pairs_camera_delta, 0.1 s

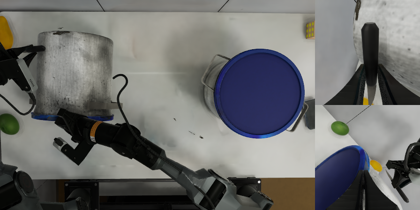R -270 47 832, -87 -17 47, -33 -51 -80, 0. L -366 -154 857, 43 -59 68, 34 81 49, 17. Camera 1097, 2 8 -100

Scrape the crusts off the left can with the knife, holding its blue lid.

R: position x=+1 y=+0 z=+6 rotation rx=-0.3 ry=+1.3 rz=-0.1 | L: position x=+8 y=+2 z=+18 rotation rx=-2.7 ry=+0.8 rz=+1.5 grip=-17
